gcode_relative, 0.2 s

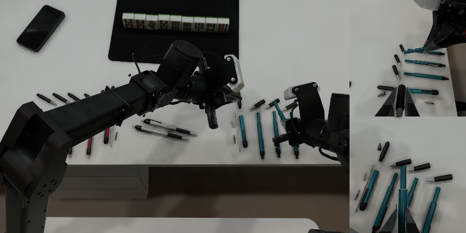R 296 -269 73, 51 30 -81, 35 -93 -13, 11. L 341 -134 125, 9 -84 -53, -99 -13 3, 10. Camera 0 1 850, 37 0 -93, 0 -100 0

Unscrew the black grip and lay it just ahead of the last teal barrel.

T1 G91 G1 X-2.7 Y-22.4 Z-6.1 A-2.8 B-0.3 C-7.5 S0.0
T2 G91 G1 X2.0 Y-16.5 Z-5.3 A-0.3 B-0.1 C2.1 S0.0
